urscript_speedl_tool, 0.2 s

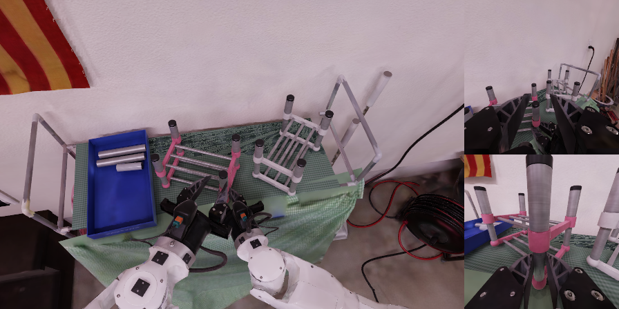R -24 773 321, -39 26 88, 92 2 40, 16. L -33 589 259, 42 22 88, 91 -3 -42, 42. Camera 813, 0 87 50, 100 0 0

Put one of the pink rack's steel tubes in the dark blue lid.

speedl(in_tool([0.004, 0.085, 0.036, 0.96, 0.01, -0.20]), a=5) # right
rq_move(255) # right
speedl(in_tool([-0.024, 0.001, 0.044, 0.00, 0.00, 0.00]), a=5) # left
rq_move(136) # left
